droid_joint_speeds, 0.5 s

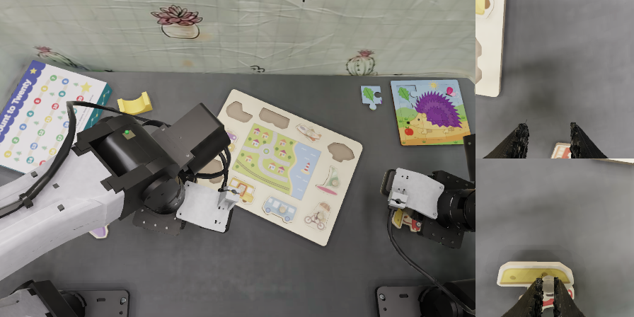R joints 5 56 31 -53 -8 -64, 165 -271 54, 18 15 -97, 93 -35 11, 10. L joints -47 87 59 -62 0 57, 169 127 80, -1 0 -100, -97 25 1, 31. Camera 82 33 627, 29 -2 -96, -1 -100 1

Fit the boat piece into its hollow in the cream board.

[0.47, 0.48, 0.28, 0.17, 0.16, 0.02, 1.00, 0.34, -0.25, -0.20, -0.03, 0.03, -0.03, 0.66]
